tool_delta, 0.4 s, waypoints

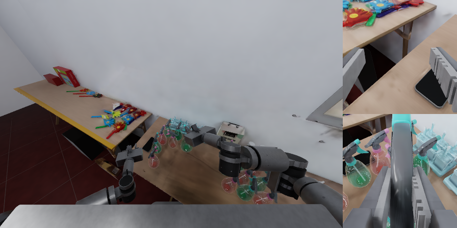R 106 513 426, -37 58 72, 89 -1 46, 12. L -279 678 429, -24 37 90, 96 0 26, 47. Base. Camera 895, 0 66 75, 100 0 0

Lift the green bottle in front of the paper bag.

R502498498500500500488 L500500500500500500499 B500500500
